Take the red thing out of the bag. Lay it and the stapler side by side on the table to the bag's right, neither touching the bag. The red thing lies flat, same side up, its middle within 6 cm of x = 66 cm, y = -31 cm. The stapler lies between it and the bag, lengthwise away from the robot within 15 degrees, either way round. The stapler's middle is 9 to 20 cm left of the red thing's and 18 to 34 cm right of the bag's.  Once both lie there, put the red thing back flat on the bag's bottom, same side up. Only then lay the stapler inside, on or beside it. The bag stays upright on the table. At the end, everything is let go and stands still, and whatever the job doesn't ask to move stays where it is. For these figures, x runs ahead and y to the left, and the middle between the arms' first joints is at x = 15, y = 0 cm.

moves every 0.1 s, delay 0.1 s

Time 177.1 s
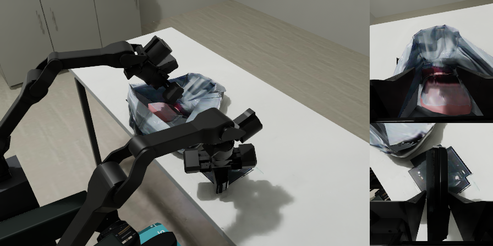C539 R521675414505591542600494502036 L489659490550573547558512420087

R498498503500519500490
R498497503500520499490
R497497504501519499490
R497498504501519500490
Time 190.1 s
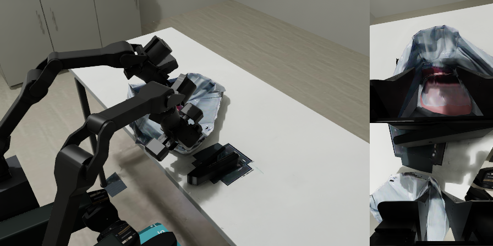C539 R494672436519593532433536435018 L489660490550573547558513419087

L504512491505505506500
L503512492504505506500
L503511492504505506500
L503511491505505507500
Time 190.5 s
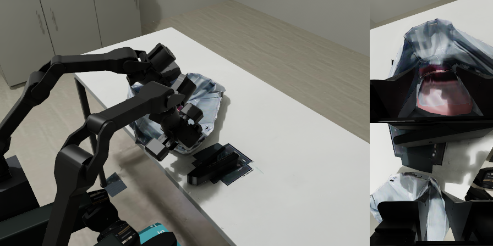C539 R494672436519593532433536435018 L490664486548574548551521417087

L503511492505505507500
L503510491504505506500
L501506495502503503500
L500507498501501502500
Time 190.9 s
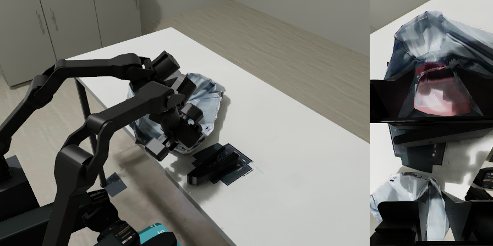C539 R494672436519593532433536435018 L491668483545575548543530415087

L500508498500501503500
L500509498500501503500
L500509498500500503500
L500506498
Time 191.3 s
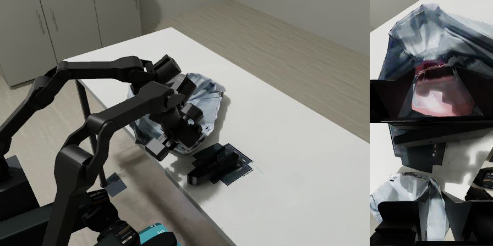C539 R494672436519593533433536435018 L491671483543577548541531414087

L499505499
L499507499
L499508499500500502500
L498508500
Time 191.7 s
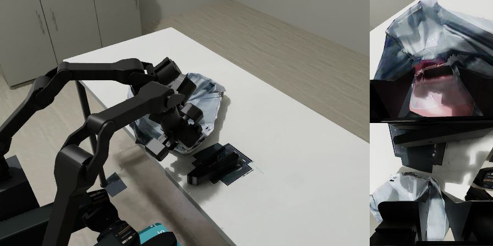C539 R494672436519593533433536435017 L491672482542577548541532414087

L498507500499499502500
L498508499
L499508500
L498510500499500503500
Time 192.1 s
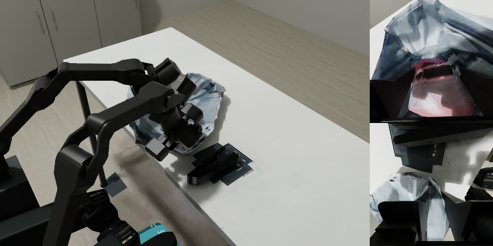C539 R494672436519593533433536435017 L490673482541577549542531415087

L497510501499500503500
L497510501499500503500
L497511500499500503500
L497511500499499503500
